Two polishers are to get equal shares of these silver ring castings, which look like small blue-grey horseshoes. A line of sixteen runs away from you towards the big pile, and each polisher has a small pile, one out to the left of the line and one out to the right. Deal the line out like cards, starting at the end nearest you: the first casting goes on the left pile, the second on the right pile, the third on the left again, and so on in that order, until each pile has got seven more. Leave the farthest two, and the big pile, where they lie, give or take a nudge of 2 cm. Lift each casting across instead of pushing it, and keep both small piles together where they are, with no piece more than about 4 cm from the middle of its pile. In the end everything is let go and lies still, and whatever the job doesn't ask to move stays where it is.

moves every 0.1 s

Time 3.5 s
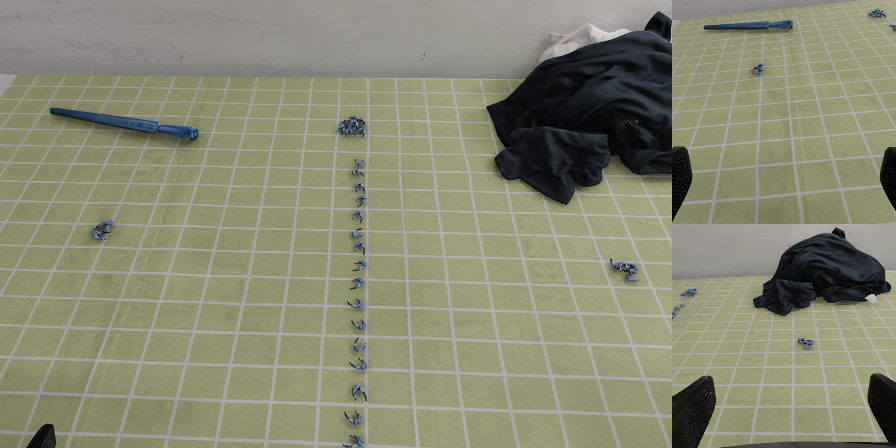C547 R575598297501522598600503498100 L430599296507536593599509490100

R499500500496499500493 L506500501495503499493
R498500501492499499493 L511500501490506498493
R498500503487498499487 L519498504485509496486
R498499504485498498490 L524497507482511495489
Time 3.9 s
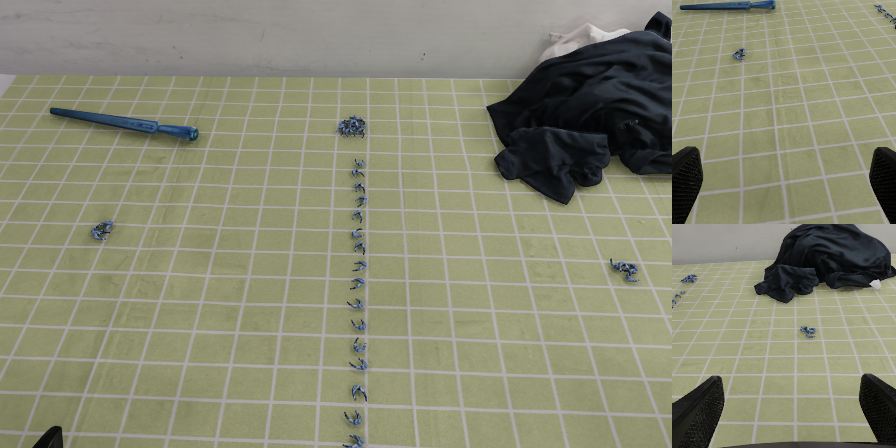C547 R574599298500531595600503499086 L434600297513547587598505482086

R497499506484498498486 L527498510479511496484
R497500507483497497491 L529499512478511497488
R497501509482497497486 L533501515478511498483
R497501510482497497490 L536503517478511498488
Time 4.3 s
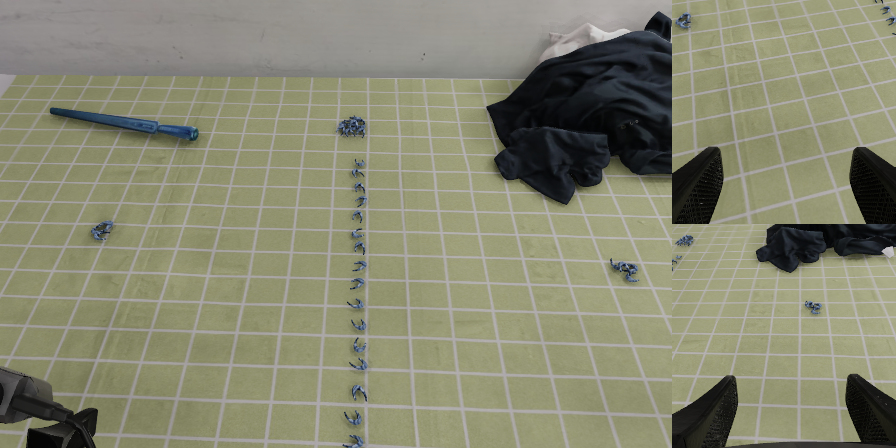C547 R573599300498549587600503501068 L443600300523567570595499469064

R498502511483497497486 L539505518478511500484
R497503513483496496491 L540507517479510501489
R496504514483496497486 L541508516480508502486
R497504515483497497490 L541510515481507503490
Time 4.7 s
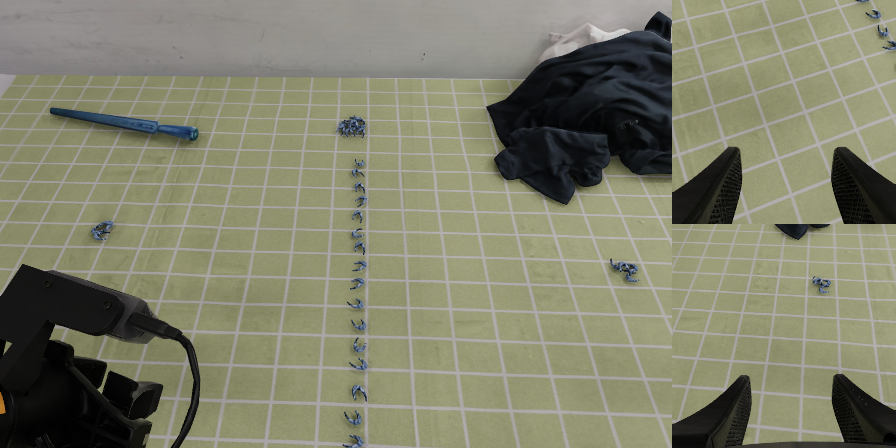C547 R571600304496565576600501505050 L457603306529582549591493459045

R497505516483497497486 L540512513482506505486
R497506517483497497490 L540513511483506506491
R496507517482496497486 L539516509483506507492
R496508517482496496490 L540515507485506507495
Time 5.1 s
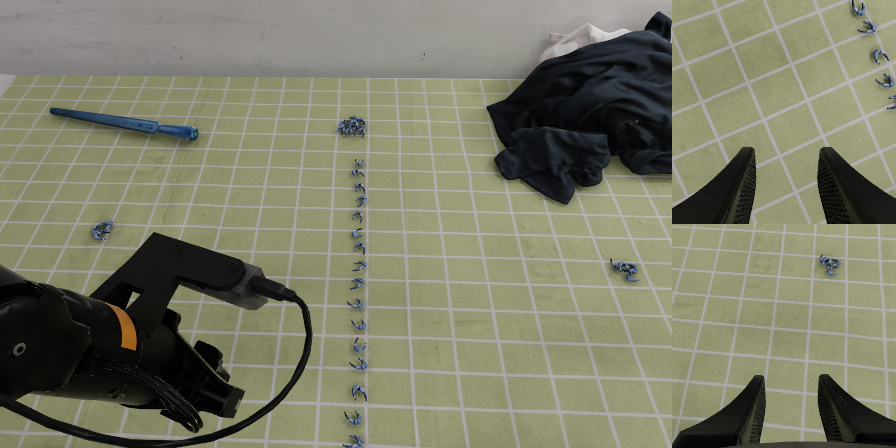C547 R570602309495579561600501507032 L470608309525592530588491454031

R496510517482496496494 L539516504485505508500
R496511518483496496500 L539517502486505508500
R496512518483496496500 L538519499487505509500
R496513517482496496500 L538520497487505510500
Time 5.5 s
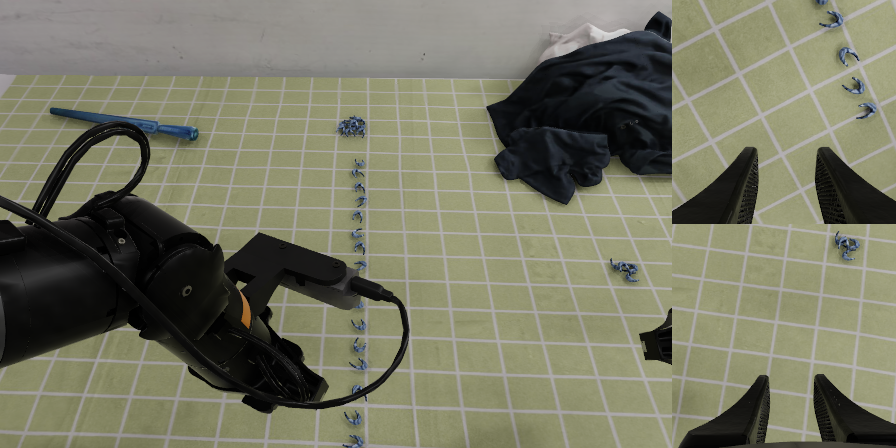C547 R569606316495590544599500511028 L483614310517598514586492449030

R496512516483496496500 L535520494488504510500
R497512513485496496500 L530519493490503509500
R497511510488497497500 L523516493492503508500
R498509508490498497500 L518513493494502507500
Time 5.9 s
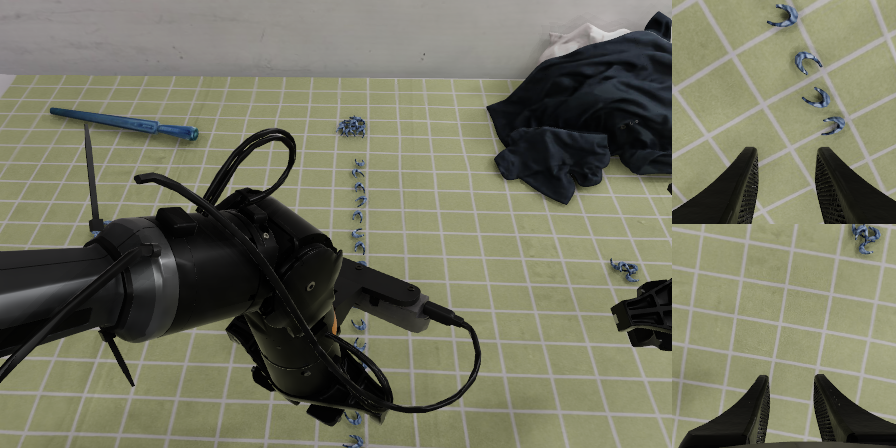C547 R567609320496596529599500514028 L493620308508600503584495446030

R499508506491498497500 L515510493495502506500
R500507505492498497500 L512508494496501505500
R500506504494498498500 L510507494497501504500
R500505504495498498500 L508506495497501504500
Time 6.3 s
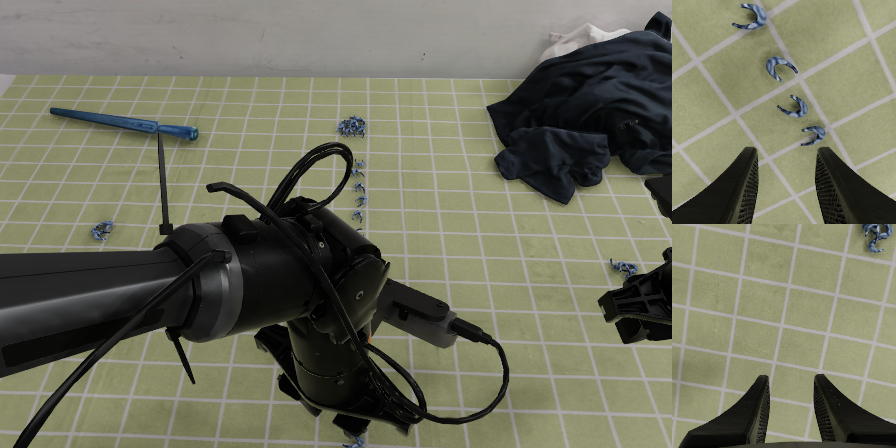C547 R567611322497598522599500515028 L497623307503600499583497444030

R500504503495498498500 L507505496498501503500
R500504503495499498500 L507505496498501503500
R500505503495499498500 L507505495498500503500
R501504502496499498500 L506504495498500503500
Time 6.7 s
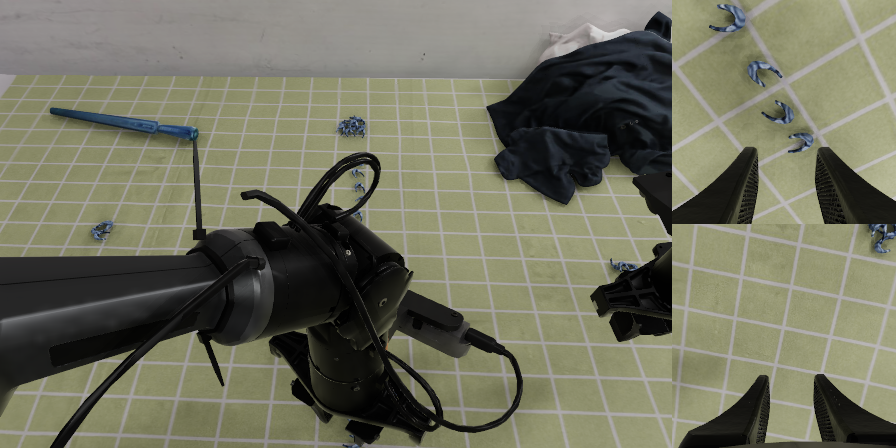C547 R566612323498598518599500516028 L499625306501600497582498444030

R501503501497499499500 L504502496
R501502500 L502501498
R502501500
hold
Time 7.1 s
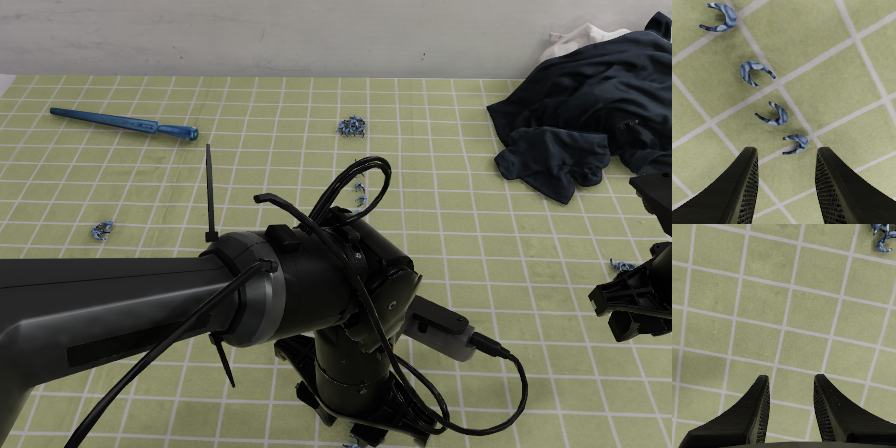C547 R566613323498599516599500516028 L499625305500600497582498443030

hold
hold
hold
hold
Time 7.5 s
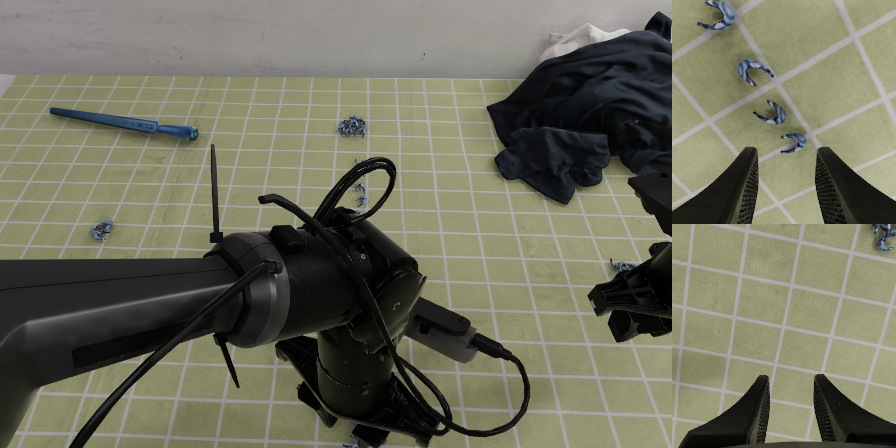C547 R566613323498599515599500516028 L499625305499600496583499444030

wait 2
L501506499
L501510498500498500500
L501512498
L501513498500497500500
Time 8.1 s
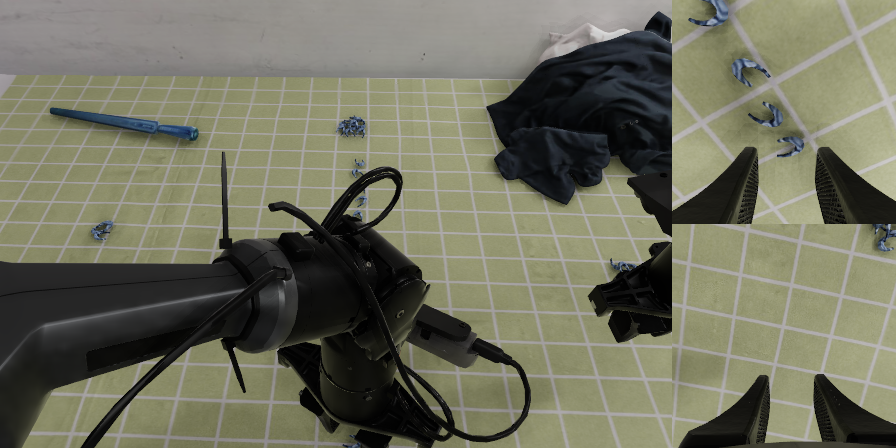C547 R566613323498599515599499517028 L500627305498600496583499445030

L500513499
L500512499
L500511498500498500500
L500510498
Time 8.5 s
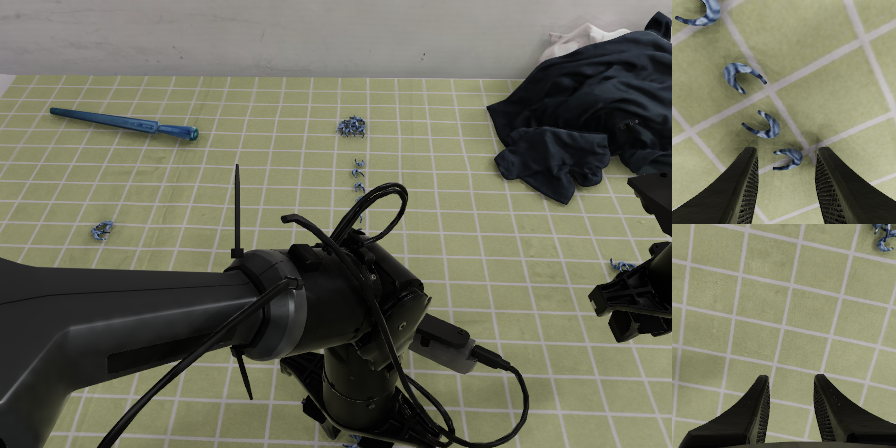C547 R566613323498599515599499517028 L500630304498600496585499447030

L499510499
L498508499
L498506499
L498506499
L498506499
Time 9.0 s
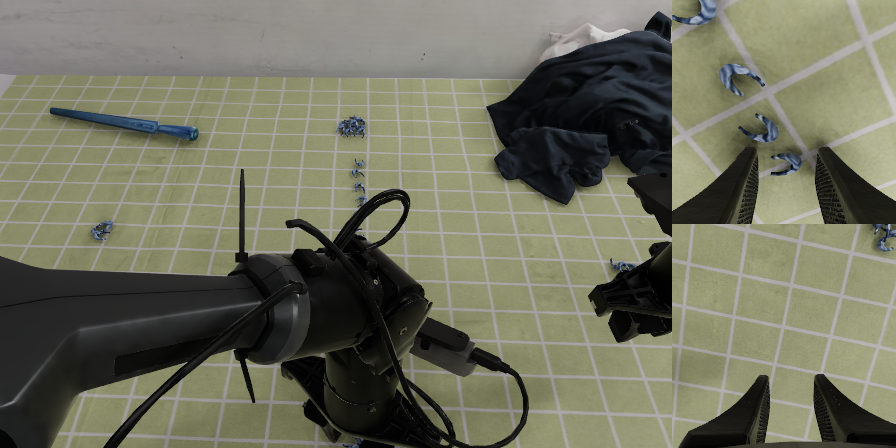C547 R566613323498599515599499517028 L500631304498600496585499447030

L498506499500499500471
L498505500500499500471
L497505499500499500485
L497505499500499501487
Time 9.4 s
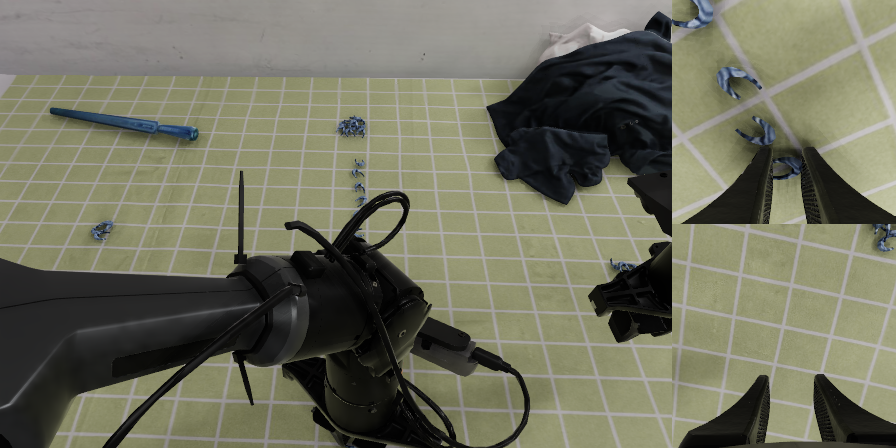C547 R566613323498599515599499517028 L501631304499600497585499447014

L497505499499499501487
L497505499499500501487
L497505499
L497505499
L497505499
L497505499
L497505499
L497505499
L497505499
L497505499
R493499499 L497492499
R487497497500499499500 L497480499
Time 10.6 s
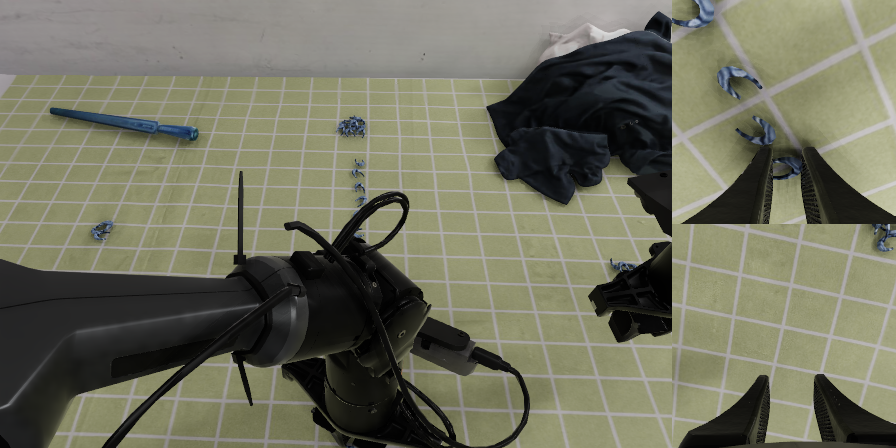C547 R566613323498599515598499517028 L500631304499600496585499448014

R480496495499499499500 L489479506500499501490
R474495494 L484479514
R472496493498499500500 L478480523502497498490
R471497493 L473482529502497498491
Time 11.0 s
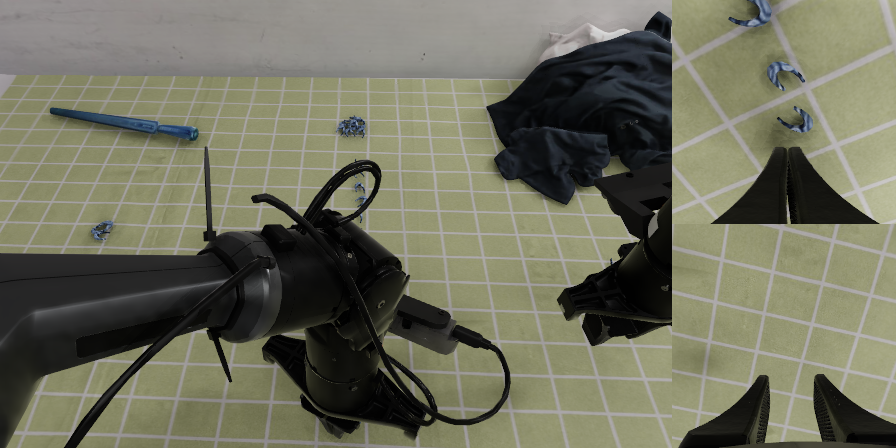C547 R558612322499599514598498519028 L496627308499600497587500450000

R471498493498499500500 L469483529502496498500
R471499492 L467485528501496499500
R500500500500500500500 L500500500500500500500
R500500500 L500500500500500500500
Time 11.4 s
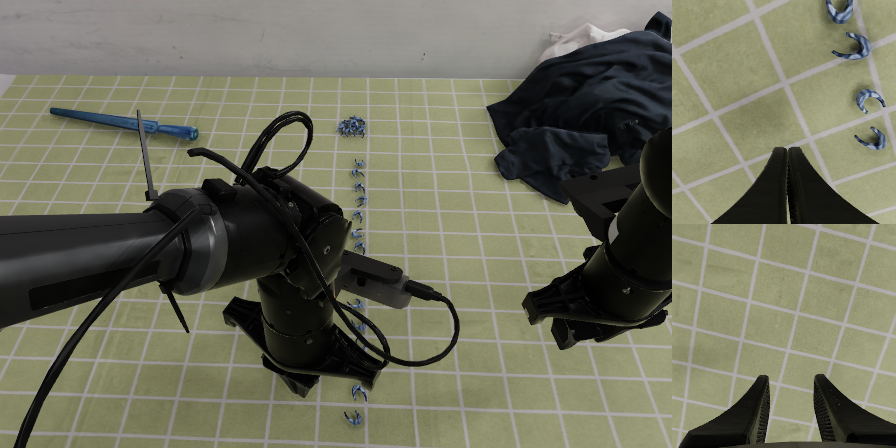C547 R552611321499599513598498520028 L489626315499600497589500454000

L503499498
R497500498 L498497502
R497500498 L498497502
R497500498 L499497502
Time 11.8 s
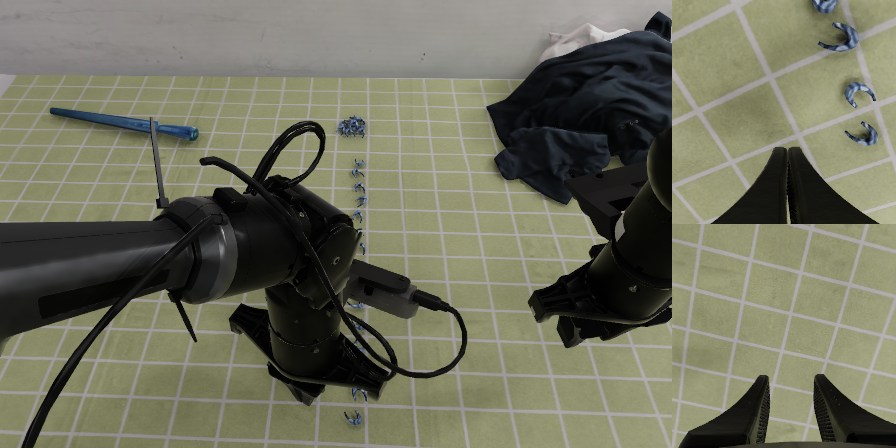C547 R553611321499599513598498520028 L489626314498600497588500453000

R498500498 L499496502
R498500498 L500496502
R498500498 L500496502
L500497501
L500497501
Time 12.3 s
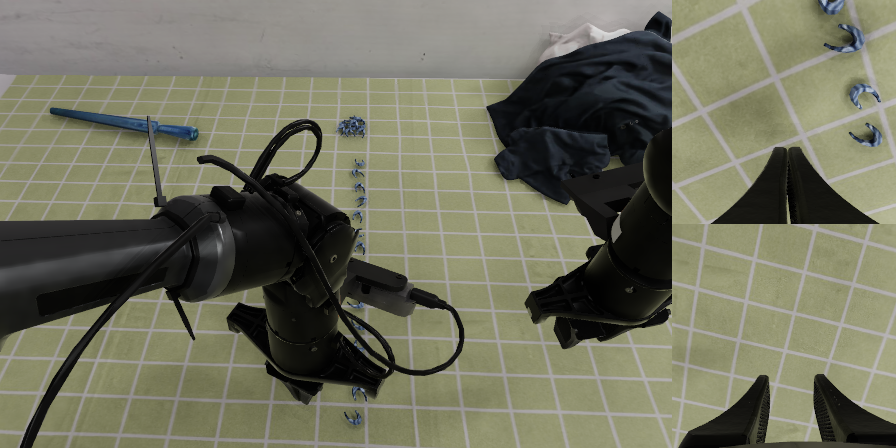C547 R552611321499599513598498520028 L489626314498600497589500454000

L501497501
L501497500
L501494491500500499527
L500491482500500499527
L498491469499499499518
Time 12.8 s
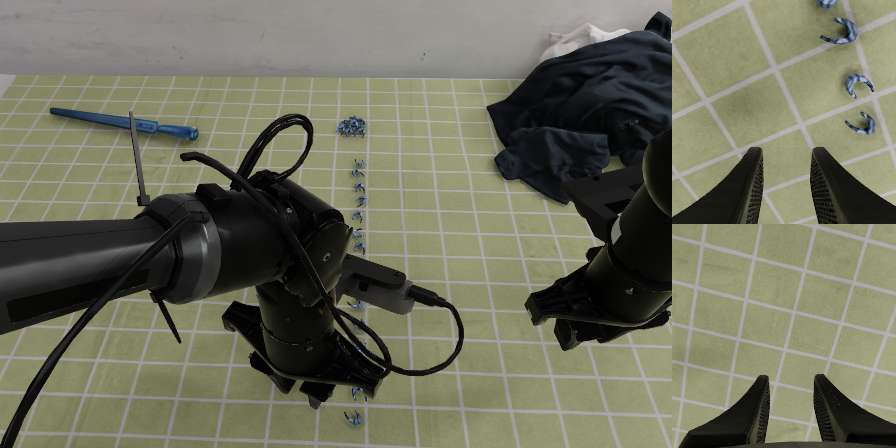C547 R552611320499599513598498520028 L488623312500600498588500453025

L499494458
L499499455
L500502459
L501503467499497500500
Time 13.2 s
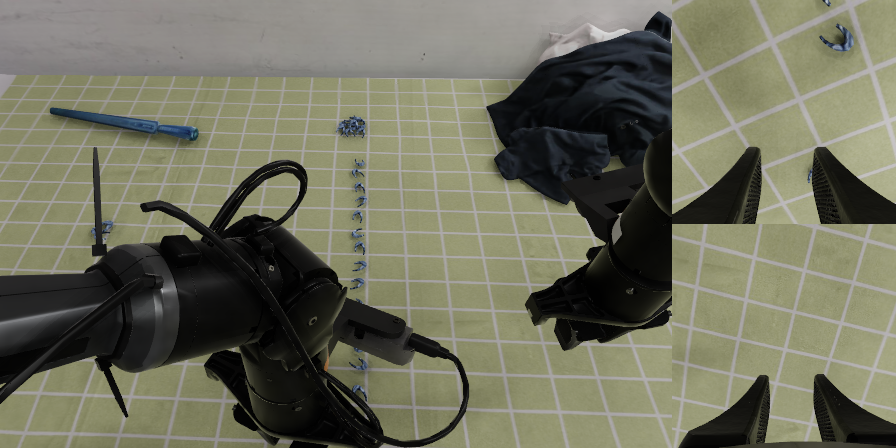C547 R552611320499599513598498520028 L487622299499600497588500453026

L501505474
L501506479
L501506483
L501506485
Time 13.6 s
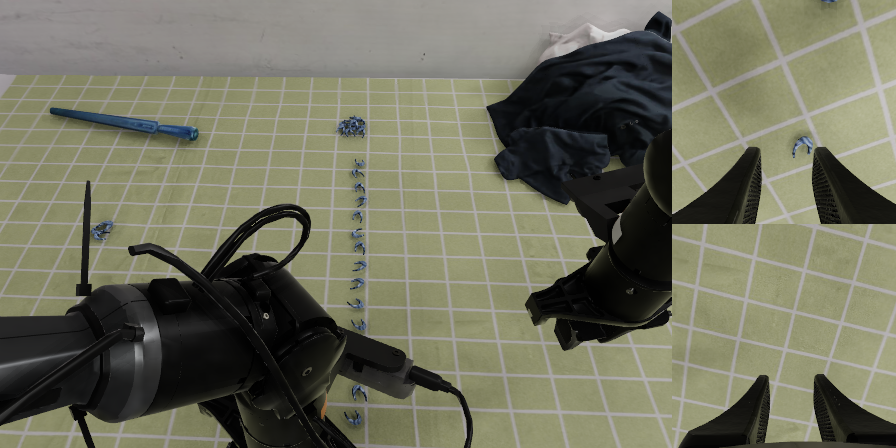C547 R552611320499599513598498520028 L486623293499600497589500455026

L501505487
L501506489
L501507490
L501507491
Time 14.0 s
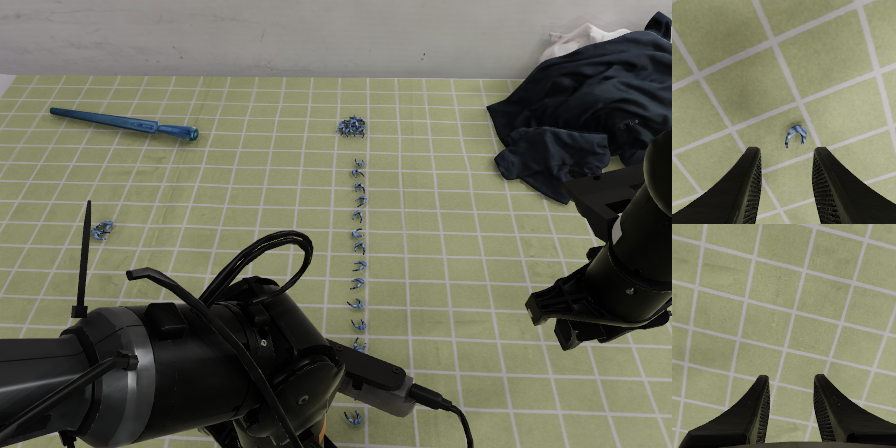C547 R552611320499599513598498520028 L486624290499600497589500455026

L501507492
L501505494
L501503496
L501503497
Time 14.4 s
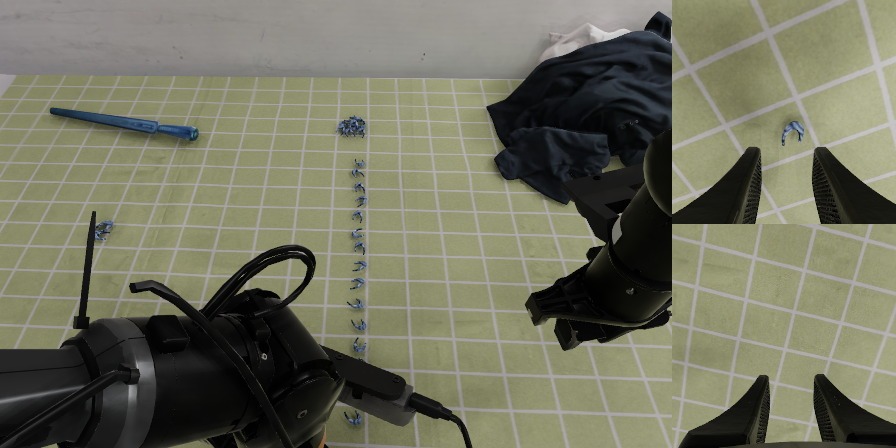C547 R552611320499599513598498520028 L486625289499600497589499455026

L501502497
L500502497
L500501498
hold
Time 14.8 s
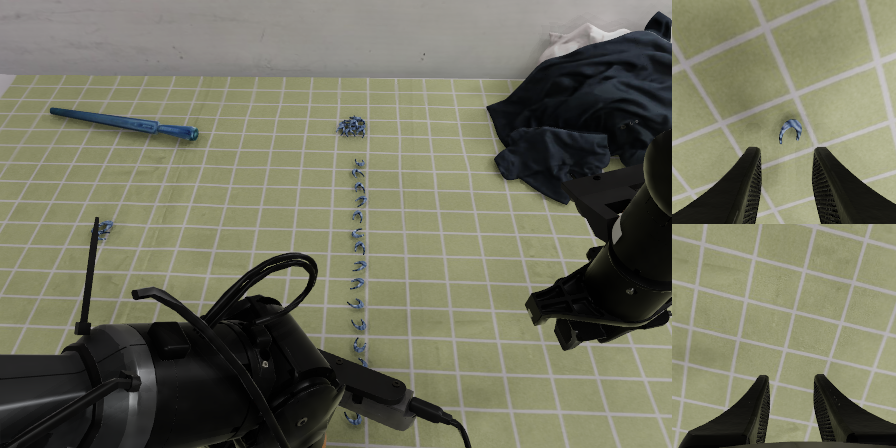C547 R552611320499599513598498520028 L486625288499600497589499455026

hold
hold
L502506502
L503512504
L504516504
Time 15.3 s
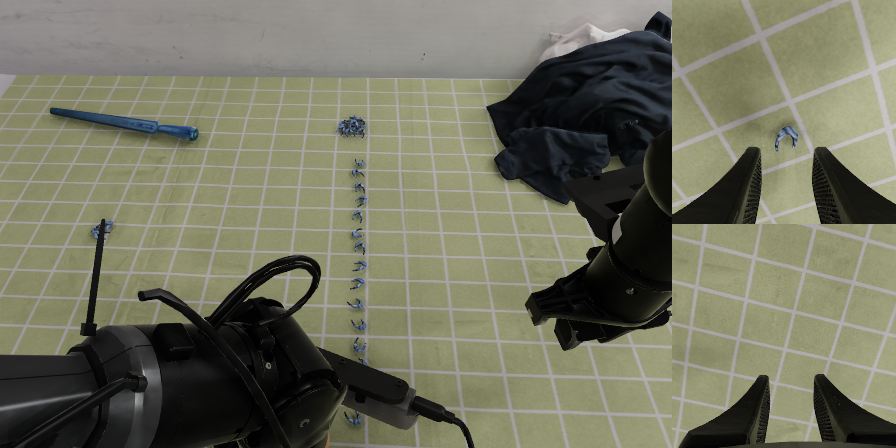C547 R552611320499599513598498520028 L487627289500600498590499455026

L503519504
L501516503
L499514501
L498509501
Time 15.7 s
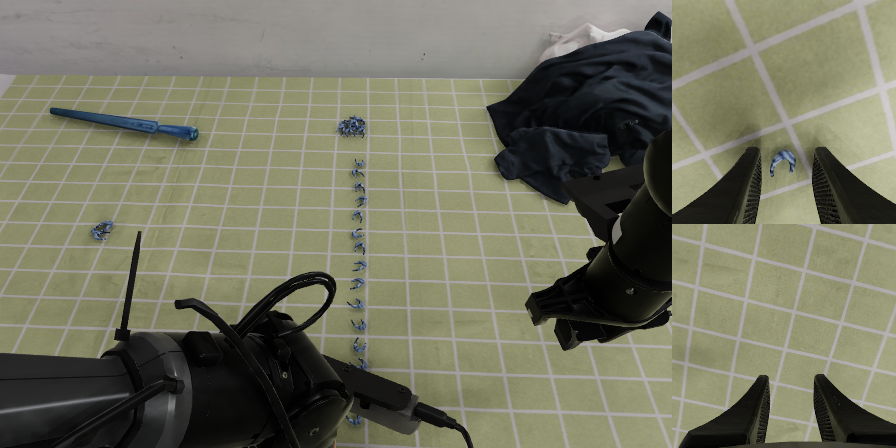C547 R552611320499599513598498520028 L488631290500600498590499456026

L498506500
L498504500
L498504500
L498504500499500501474
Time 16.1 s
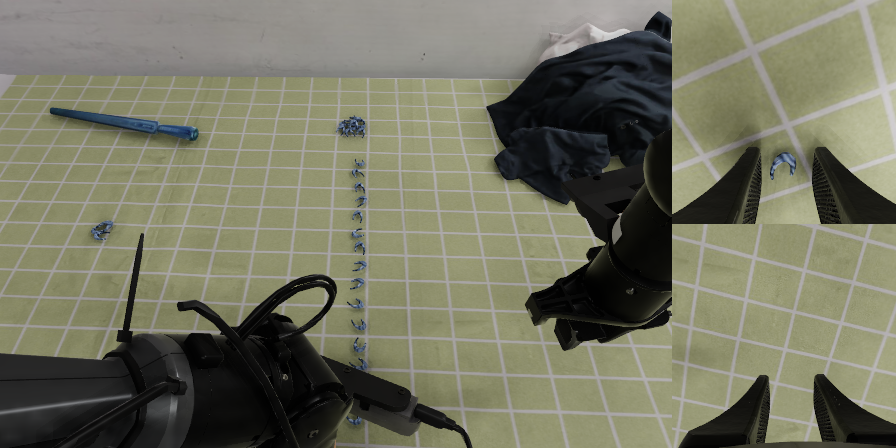C547 R552611320499599513598498520028 L488631290500600498590499456020

L498504500499500501474
L498503500499500501488
L498503500499500501489
L499503500499500501489
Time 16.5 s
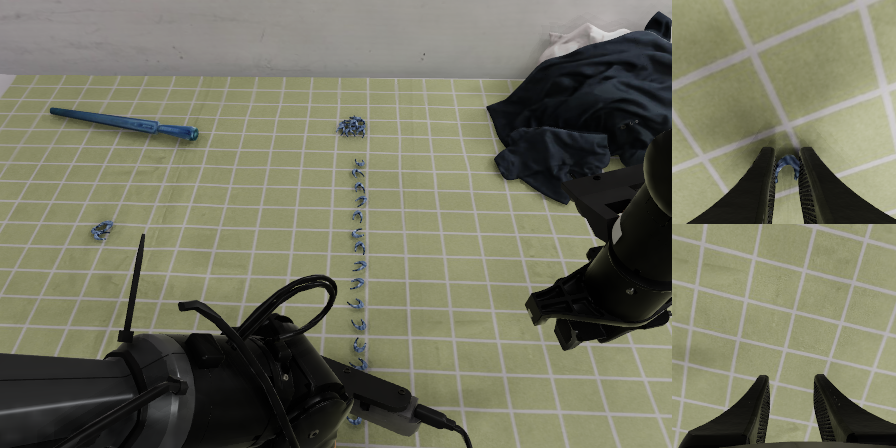C547 R552611320499599513598498520028 L488631290500600498589499455012

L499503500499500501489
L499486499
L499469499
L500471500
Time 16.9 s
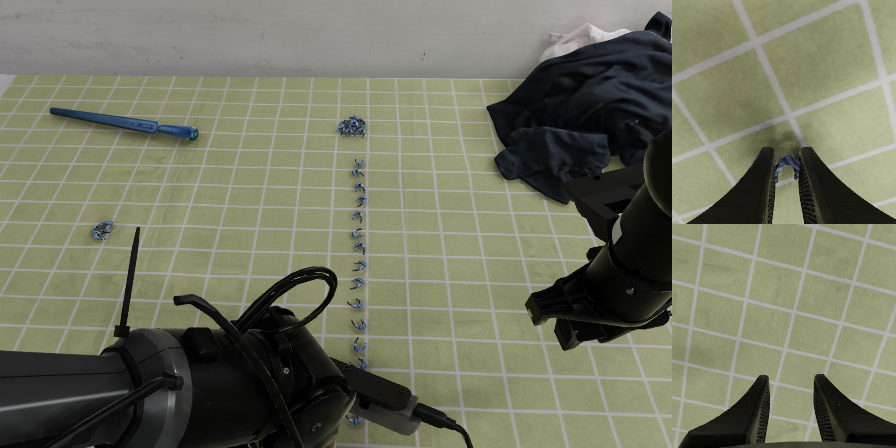C547 R552611320499599513598498520028 L488628289498600496589500455012

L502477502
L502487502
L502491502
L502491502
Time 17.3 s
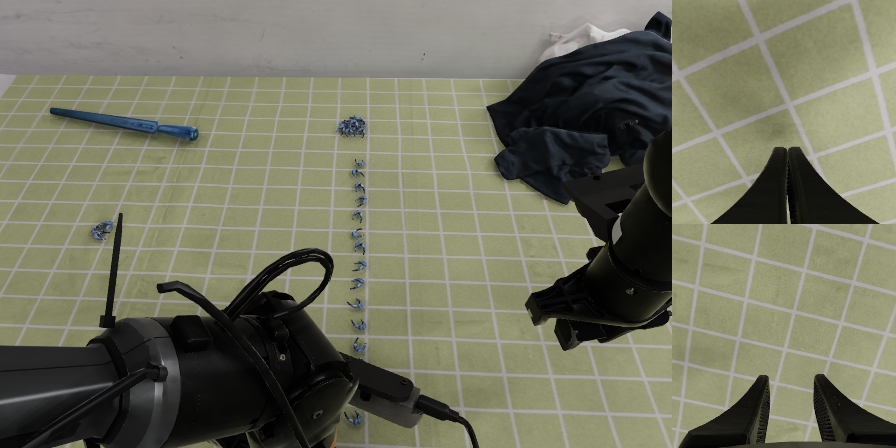C547 R552611320499599513598498520028 L487626289498600496589500455000

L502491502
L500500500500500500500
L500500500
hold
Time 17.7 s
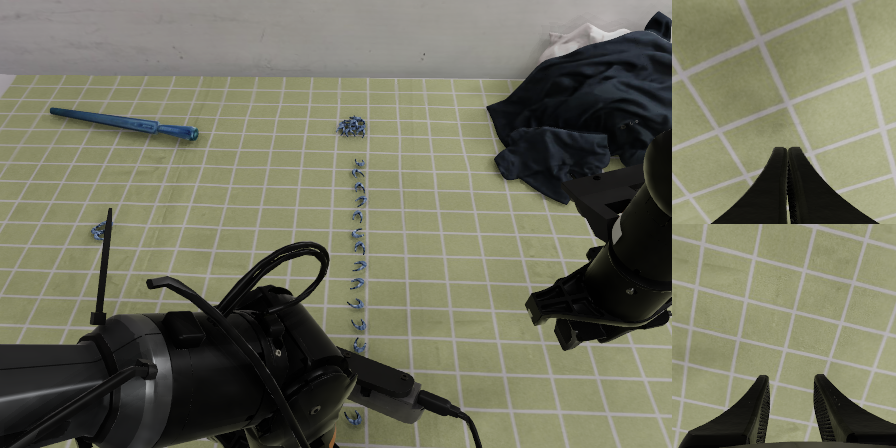C547 R552611320499599513598498520028 L488625290499600496589500455000

hold
L498492496500501500540
L496484493500501500540
L493478487501502500540
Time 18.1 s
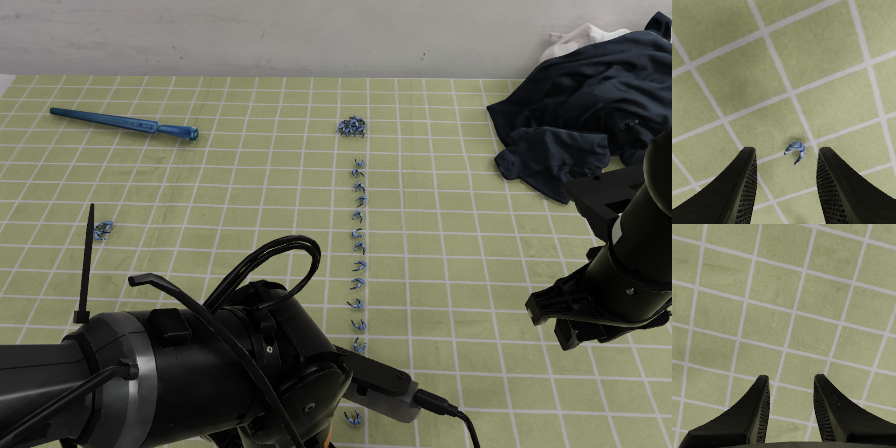C547 R552611320499599513598498520028 L487622289498600496589500455038

L492476483501502499524
L493484484501502500510
L492493486
L491500488
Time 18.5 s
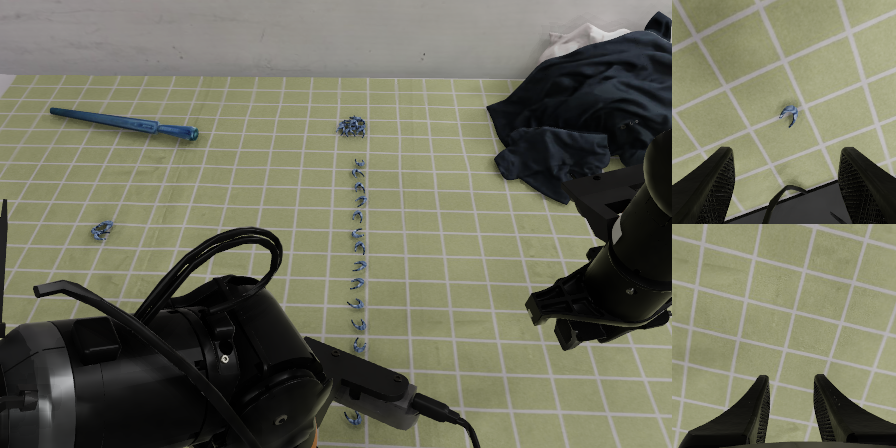C547 R552611320499599513598498520028 L485616285500600497589498454054

L493502491
L495502494
L496502496
L496502496
L497502496
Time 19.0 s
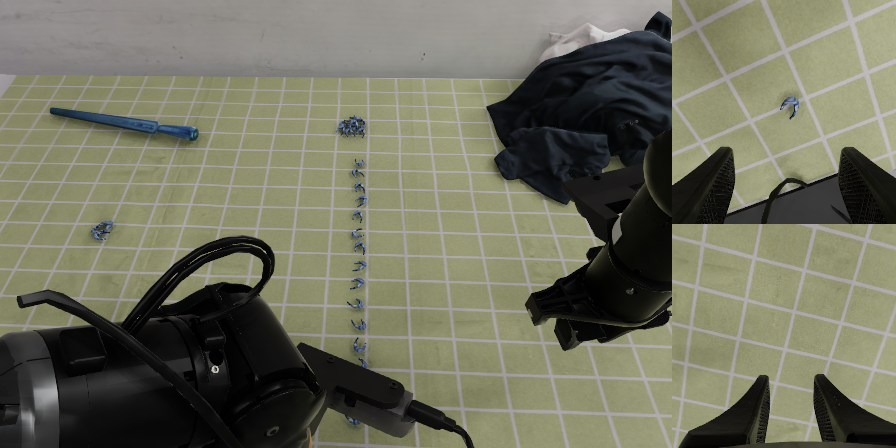C547 R552611320499599513598498520028 L485616284500600497589498454054

L496503496
L497502498
L498501499
hold
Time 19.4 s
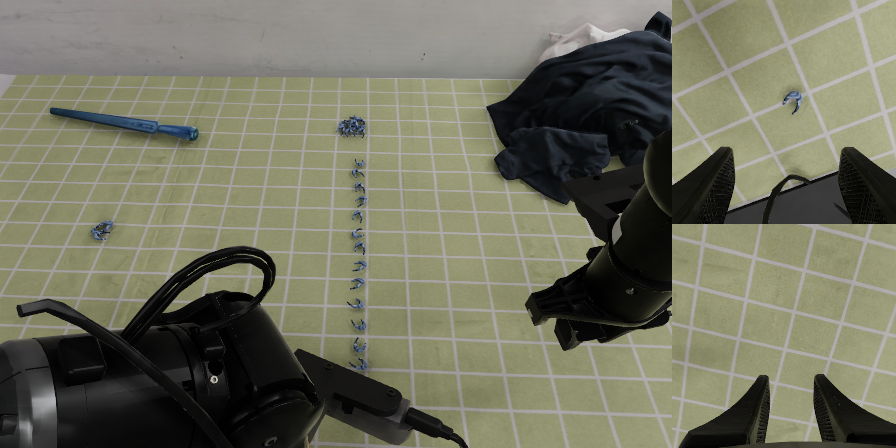C547 R552611320499599513598498520028 L484616283499600497589499454054

hold
hold
hold
L502508502500505500476
L504516504500509500476
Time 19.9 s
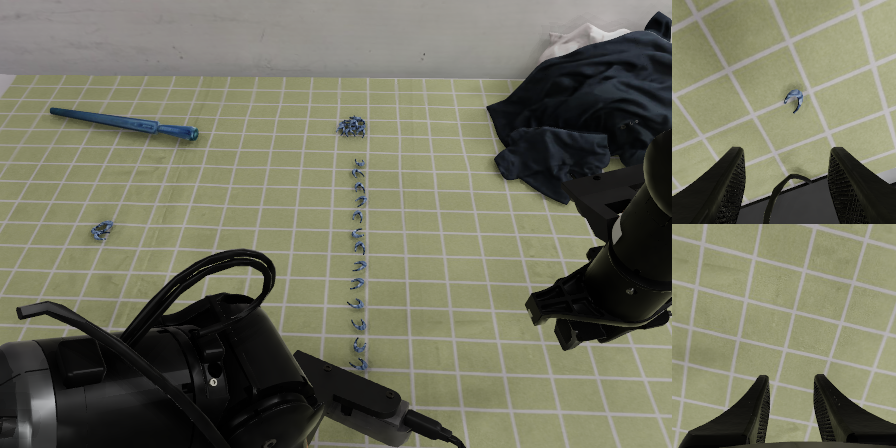C547 R552611320499599513598498520028 L484617283498600497588500452038

L506521505500513500487
L508522507500513499500
L508520507500511499500
L506514505500507499500
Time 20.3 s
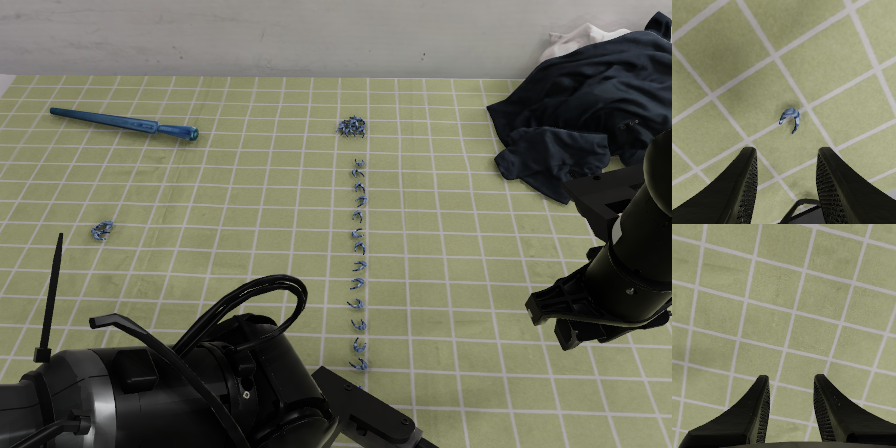C547 R552611320499599513598498520028 L485623284497600497581500441031

L504512504500506499500
L503512504500505499500
L503512504500506499500
L503512504500505499500
